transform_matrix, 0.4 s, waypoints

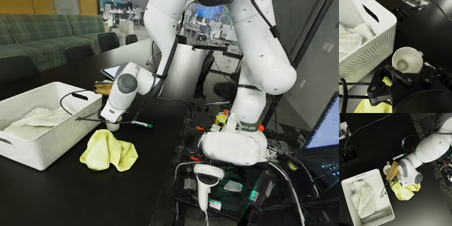R 583 50 73, 45 -41 -79, -67 -74 0, 88. Camera 170 660 575, 18 -83 -53, -95 -29 14
matrix: 0.588 -0.672 0.450 0.583 -0.533 -0.740 -0.409 0.050 0.608 0.001 -0.794 0.073; gripper: 0.088

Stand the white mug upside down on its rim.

matrix: 0.581 -0.678 0.451 0.581 -0.532 -0.736 -0.419 0.051 0.615 0.004 -0.788 0.075; gripper: 0.048
